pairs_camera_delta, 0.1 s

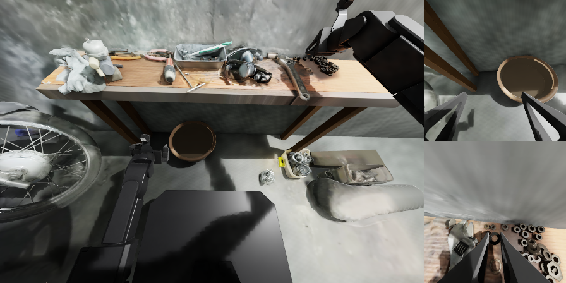R 389 -359 466, -8 -37 93, 100 -7 7, 20. L -271 21 558, -11 -49 86, 98 9 18, 99. Base. Camera 267, 3 -50 -87

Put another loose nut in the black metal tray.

R: position x=+2 y=-5 z=-8 rotation rx=+0.7 ry=-0.1 rz=+0.3 grip=-12 | base forward=+0 left=+0 turn_left=+0.0
